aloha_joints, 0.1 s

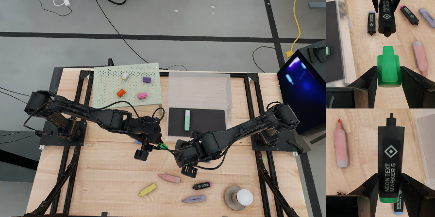R joints 21 105 86 -59 10 35, -109 -87 134, 8 25 -96, 96 -28 1, 23. L joints -7 92 62 -16 8 7, -74 32 151, -20 -65 -73, -96 28 1, 25. Camera -292 5 1032, 40 2 -91, 3 -100 -1
[-0.123, 1.605, 1.074, -0.288, 0.132, 0.116, 0.31, 0.366, 1.829, 1.505, -1.033, 0.173, 0.615, 0.29]

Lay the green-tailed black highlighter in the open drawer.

[-0.128, 1.619, 1.079, -0.270, 0.129, 0.111, 0.00, 0.366, 1.829, 1.505, -1.033, 0.173, 0.615, 0.00]
